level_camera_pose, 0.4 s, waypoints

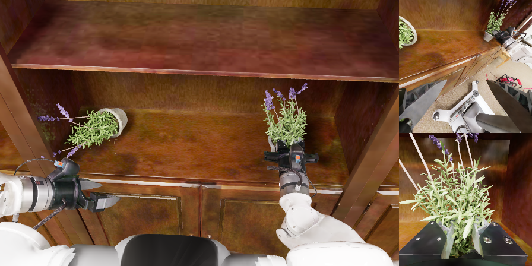R 259 786 709, 6 -8 99, 100 0 -6, 21. L -234 780 497, 67 61 43, 70 -33 -63, 86. Camera 885, 0 74 67, 100 0 0
R565697427506492599600500494021 L441695374567561543570467437086

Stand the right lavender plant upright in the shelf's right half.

R565696427506491599600500494000
